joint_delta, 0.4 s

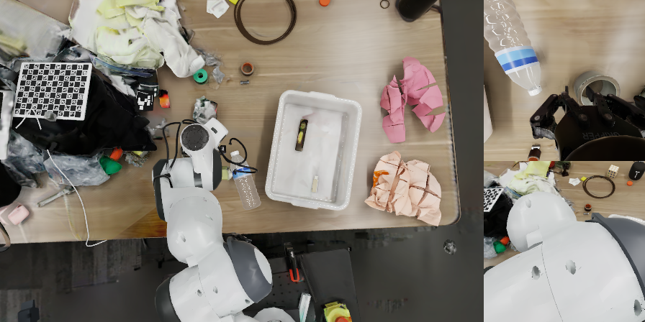R joints 32 44 -15 -113 23 155 4, 570 171 28, 0 1 -100, 4 100 1, 46. Camera 404 61 1352, 10 -1 -100, -9 -100 0

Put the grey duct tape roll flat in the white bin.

R500499500497500500500496
